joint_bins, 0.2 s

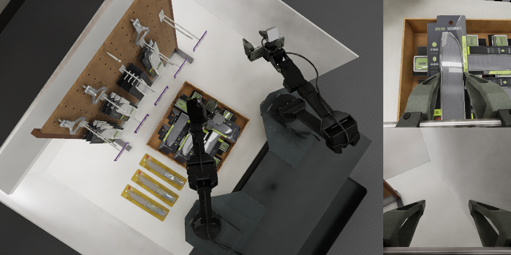R joints -29 -37 60 3 10 3, 288 -433 272, 75 -35 -56, -48 -87 -9, 68. L joints -48 42 -10 155 -82 -45, 217 -81 89, -56 0 -83, -7 100 4, 38. Camera 251 54 1436, 3 -4 -100, -82 -57 0

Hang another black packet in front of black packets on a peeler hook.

128 128 128 128 128 128 255 129 128 128 127 129 129 0
